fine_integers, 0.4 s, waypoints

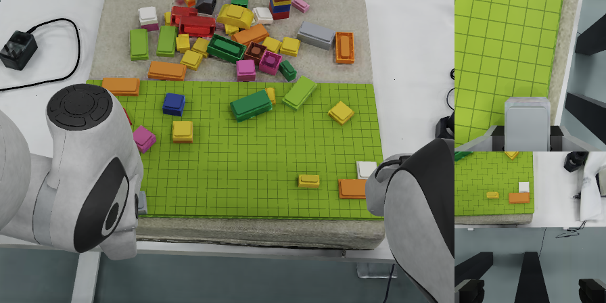R 325 -249 249, -3 1 -100, -1 -100 -1, 78. L 417 150 22, 0 0 -100, -98 -18 0, 31. Camera 120 -19 786, 46 2 -89, 4 -100 0
32528,-24926,24946,-31352,98,466,7800,41694,14951,2152,24090,-20117,-26,3129

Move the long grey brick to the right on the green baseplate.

32528,-24927,24946,-31352,98,466,7800,41772,14542,2851,24024,-20222,20,0
